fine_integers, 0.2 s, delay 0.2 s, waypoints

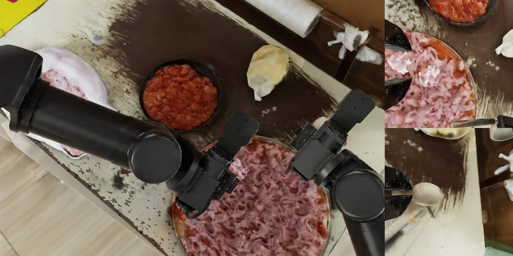R 616 -17 89, 51 0 -86, -16 -98 -10, 6. L 431 125 101, 36 0 -93, -9 -100 -4, 42. Camera 212 60 913, 32 19 -93, 52 -86 0
61614,-1717,8868,-29624,2885,-8126,632,43068,12503,10143,-30675,1448,-5642,4239

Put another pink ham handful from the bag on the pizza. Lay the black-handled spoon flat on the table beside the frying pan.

60658,1795,8868,-29598,2826,-8065,0,45835,5997,12143,-27567,2808,-14327,3772
